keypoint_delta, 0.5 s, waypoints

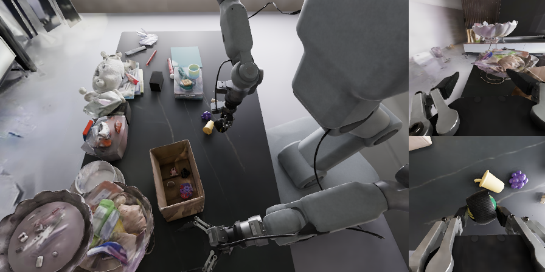R 83 833 617, -17 99 0, -8 -2 100, 56. L -71 714 96, -95 26 -20, -21 -3 98, 100. Camera 894, 0 83 56, 100 0 0

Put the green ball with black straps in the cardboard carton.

R409371364488497533491500451 L500500500499500504501500496
